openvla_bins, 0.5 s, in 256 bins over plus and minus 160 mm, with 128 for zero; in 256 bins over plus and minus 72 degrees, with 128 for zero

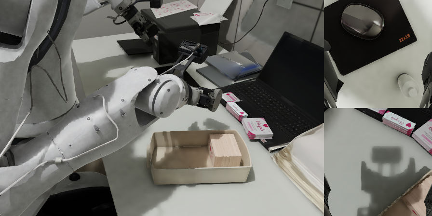R 108 -41 715, 54 -6 84, 80 35 -48, 110. L -34 -266 1001, 66 65 38, -11 59 -80, 92. Camera 551, 0 -82 -58

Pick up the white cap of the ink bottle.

101 120 148 132 120 120 216 140 140 118 128 130 137 179
